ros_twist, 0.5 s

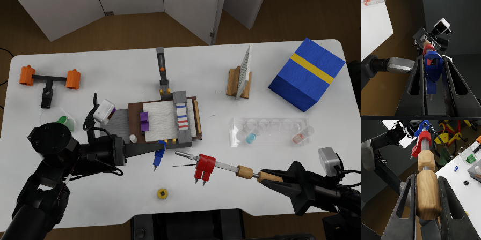R 205 -149 321, 31 93 18, 76 -13 -63, 22. L 275 67 360, 13 -98 -13, -14 -14 98, 21. Camera 159 29 895, 30 -2 -95, -6 -100 0

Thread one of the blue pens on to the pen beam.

right_twist: {linear: {x: 0.000, y: 0.000, z: 0.000}, angular: {x: 0.00, y: 0.00, z: 0.00}}
right_gripper: {position: 0.000}
left_twist: {linear: {x: -0.003, y: -0.003, z: -0.001}, angular: {x: 0.00, y: 0.00, z: -0.01}}
left_gripper: {position: 0.000}
